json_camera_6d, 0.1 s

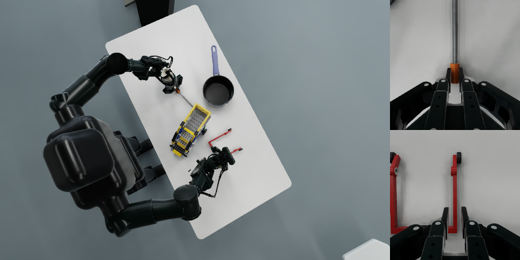R 153 141 1437, 38 -5 92, 46 88 -14, 19. L -102 -226 1544, 24 27 93, -73 69 -2, 15. Camera 1512, 0 -14 -99
{"right": {"position": [0.153, 0.141, 1.437], "rotation": [0.803, -0.478, -0.357, 0.460, 0.877, -0.139], "gripper": 0.019}, "left": {"position": [-0.102, -0.226, 1.544], "rotation": [0.644, 0.675, -0.360, -0.727, 0.686, -0.015], "gripper": 0.015}}

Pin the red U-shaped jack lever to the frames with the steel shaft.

{"right": {"position": [0.157, 0.141, 1.455], "rotation": [0.803, -0.483, -0.350, 0.467, 0.874, -0.135], "gripper": 0.019}, "left": {"position": [-0.102, -0.226, 1.544], "rotation": [0.644, 0.675, -0.360, -0.727, 0.686, -0.015], "gripper": 0.000}}
